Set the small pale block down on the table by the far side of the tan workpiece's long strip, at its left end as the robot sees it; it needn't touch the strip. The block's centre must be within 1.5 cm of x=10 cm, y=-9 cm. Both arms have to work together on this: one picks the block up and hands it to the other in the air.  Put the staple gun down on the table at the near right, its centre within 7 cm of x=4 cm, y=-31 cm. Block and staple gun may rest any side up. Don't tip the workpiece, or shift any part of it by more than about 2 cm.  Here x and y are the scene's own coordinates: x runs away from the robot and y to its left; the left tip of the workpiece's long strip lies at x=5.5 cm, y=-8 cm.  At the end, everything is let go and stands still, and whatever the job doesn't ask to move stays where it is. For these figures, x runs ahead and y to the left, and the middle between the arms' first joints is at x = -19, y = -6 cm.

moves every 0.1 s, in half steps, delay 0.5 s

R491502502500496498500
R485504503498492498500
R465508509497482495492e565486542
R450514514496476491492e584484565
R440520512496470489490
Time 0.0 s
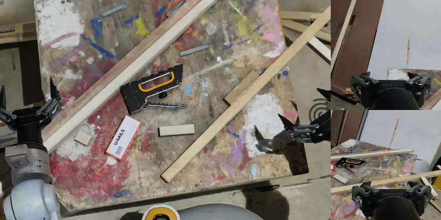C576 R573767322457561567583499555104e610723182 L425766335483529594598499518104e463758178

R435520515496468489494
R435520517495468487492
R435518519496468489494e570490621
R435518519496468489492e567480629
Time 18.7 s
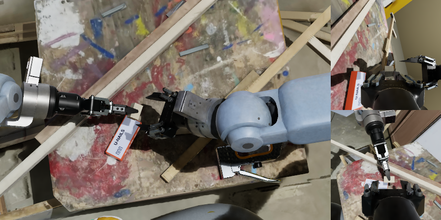C576 R488769315439575524531495595062e621688308 L485775317591541499540410482024e396686251

R498508502e485486511
R496510501e483484515
R495510505
R495508503
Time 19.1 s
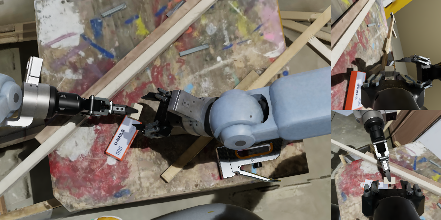C576 R485773317439575523530495595062e617687311 L485775317591541499540410482024e396686251

R495506503
R496508501
R500506500500500500460e490490508
R501502496500500500460e492486507
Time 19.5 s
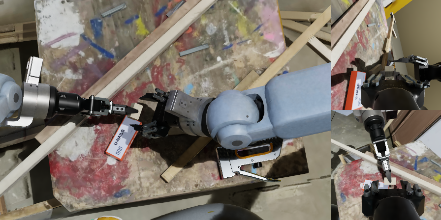C576 R484774317439575523530495595062e615686313 L485775317591541499540410482024e396686251

R502498500500500498460
R500498498500500500468
R498500498500500500468
R498500498500498500468
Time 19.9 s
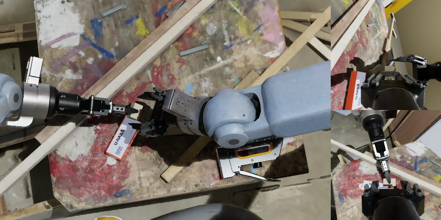C576 R483776318439575523530495595056e613686314 L485775317591541499540410482024e396686251

L498500500500500500525
L498498500500500500525
L498498500500500500522e508476518
L498498502500500500508e513470525
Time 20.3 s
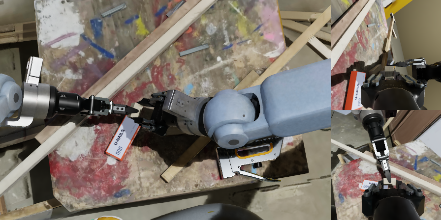C576 R484776318439576524531495595033e612684314 L485775317591541500540410482024e396686251

R505502495500502498490 L490498500
R508506490499502496490 L484494501
R516516471492502490490e483490511 L465488503e503470507
R523524460491504484490e474490515 L451482502e504462509
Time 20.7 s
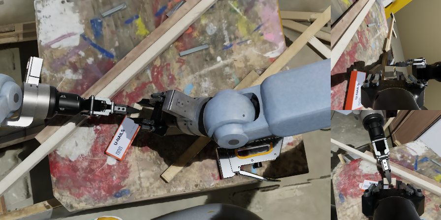C576 R484776318439576523530495595033e612684314 L485775317591541500540410482044e396686251

R526528454492506480490 L438484501
R527530449488506481490 L437486499
R530530447488504481490 L433488496
R531530451490506479490 L433488496e498476498
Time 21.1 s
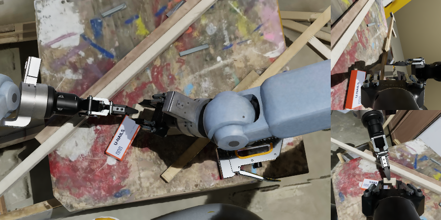C576 R485777316441577523531495595033e611684315 L483774316591540499540410482048e397681254

R527530449488506479490e455496521 L438490495e503474503
R527530449488506481490e453492521 L440494493
R524534464492506482490 L458496495
R520538472491504484490 L473498500
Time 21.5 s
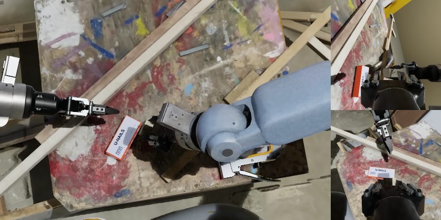C576 R491783308454586520536498593033e606684318 L472770315591541499540410482048e396676253

R512534480492504488490 L487496501
R510530490495502493490e469496510 L491498502e511486515
R505528495e472492508 L495498503e514484519
R506524501501502496490 L496500501
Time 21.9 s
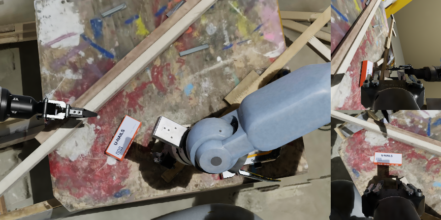C576 R497789298468594514540500592033e598684321 L461769313591541499540410482048e396672253

R504520501 L495498503
R501516496 L497498503
R503514497 L497498503
R501514496e485492505 Le510492512
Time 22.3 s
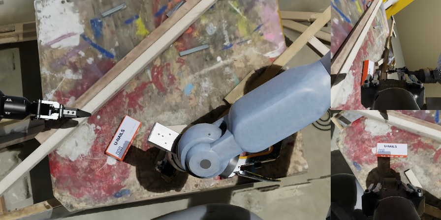C576 R499795294475596511541501591033e592685323 L459768313591541499540410482048e396671253

R500514498e483490505 Le511490515
R502510502
R502508502
R500506498 L499498504
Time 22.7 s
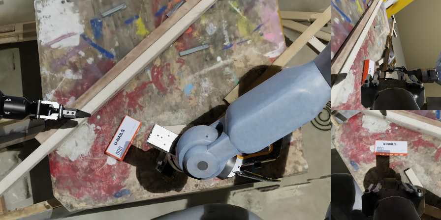C576 R500799295476596511542500591033e589685324 L459768313591541499540410482048e397670255

R500506498 L499498504
R502504498
R502504498
R501502496
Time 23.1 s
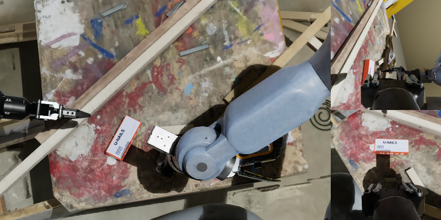C576 R500801294476596511542500591033e587684325 L459768313591541499540410482048e399669256

R501502496
R501502496
R501502496
R501502496
R502502498
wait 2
R500500500498500500516
R500500500498500500516
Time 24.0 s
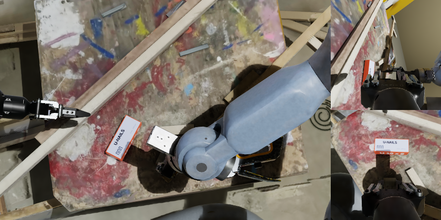C576 R500801294476596511542500591033e587685325 L458768313591541499540410482048e399669256

R502498502500500500514
R501498504502500500505
R500490502e493484503
R500484502e493478505
R498466502
R500454500
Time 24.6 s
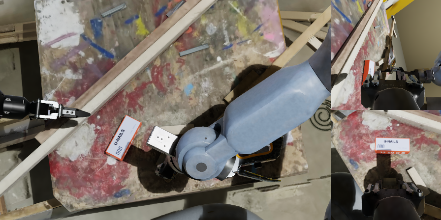C576 R500801294476597510542501591046e587685325 L458768313591541499540410482048e399669256

R502442502
R505438503
R509440504
R511444504
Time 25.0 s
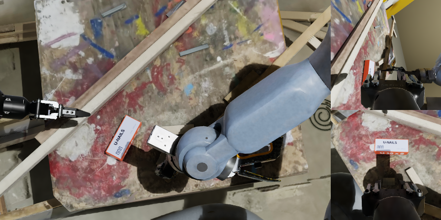C576 R500799294476597511543500590048e587682325 L458768313591541499540410482048e399669256

R509460504
R503474503
R502488500e496474499
R500494502e492478500
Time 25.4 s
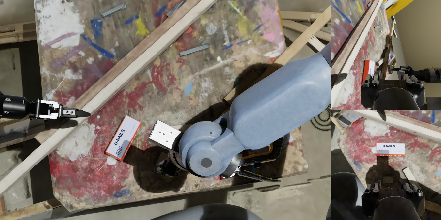C576 R502789294476597511543500590048e590675324 L458768313591541499540410482048e399669256

hold
hold
hold
hold
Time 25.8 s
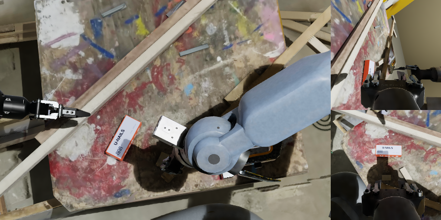C576 R503782294476596511543500590048e594670323 L458768313591541499540410482048e399669256

hold
hold
hold
hold
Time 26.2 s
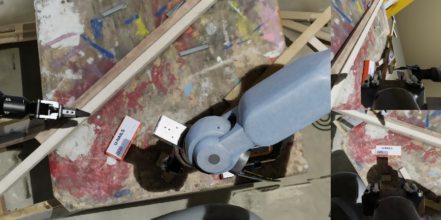C576 R503782295476596511542500591048e593668323 L458768313591541499540410482048e399669256

hold
hold
hold
hold
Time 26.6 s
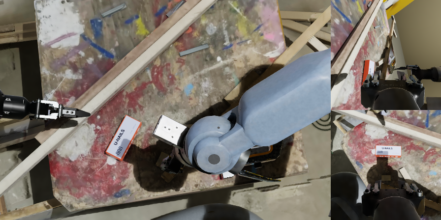C576 R503781295476596511542500591048e593668323 L458768313591541499540410482048e399669256

hold
hold
hold
hold
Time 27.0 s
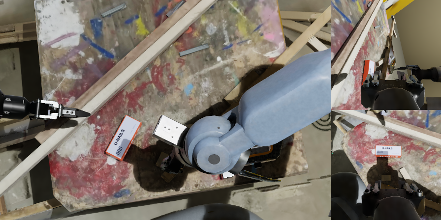C576 R503781295476596511542500591048e593668323 L458768314591541499540410482048e399669256

done
